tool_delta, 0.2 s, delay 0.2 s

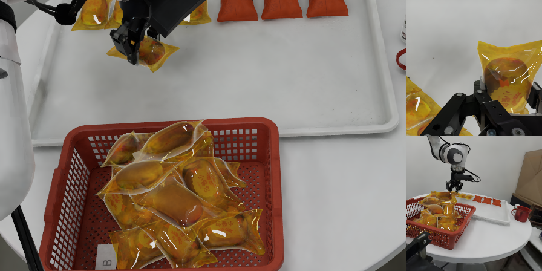R -197 771 852, -16 98 8, -61 -4 -79, 49. Camera 855, -9 76 64, 99 12 0

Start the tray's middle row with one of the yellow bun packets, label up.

R403511522516498573460
